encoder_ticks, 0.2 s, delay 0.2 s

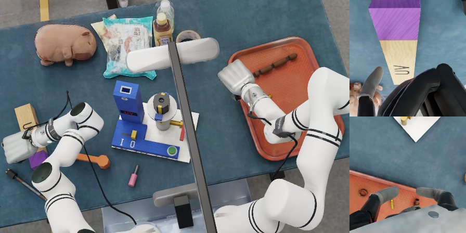R joints 65 -61 -10 -117 -30 61 -43, 410 -235 153, 0 5 -100, 93 36 1, 28, tips 2 95 125, -13 120 150, -14 79 83, -30 81 74, -49 81 77. L joints -55 -110 -66 -48 -8 106 53, 405 428 87, 51 7 -85, -14 99 0, 77, tips 9 77 138, 25 144 148, 27 71 84, 38 79 72, 51 86 60. Camera -53 46 1417, 31 -7 -95, -22 -98 0
2792,1357,1939,721,1705,2738,1561,28,2,95,125,-13,120,150,-14,79,83,-30,81,74,-49,81,77,1420,797,1295,1507,1956,3257,2653,77,9,77,138,25,144,148,27,71,84,38,79,72,51,86,60

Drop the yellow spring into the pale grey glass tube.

2729,1317,1895,781,1639,2777,1539,27,2,95,125,-13,120,150,-14,79,83,-30,81,74,-49,81,77,1420,797,1295,1507,1956,3257,2653,82,9,78,137,25,144,148,27,71,84,38,79,72,51,86,60
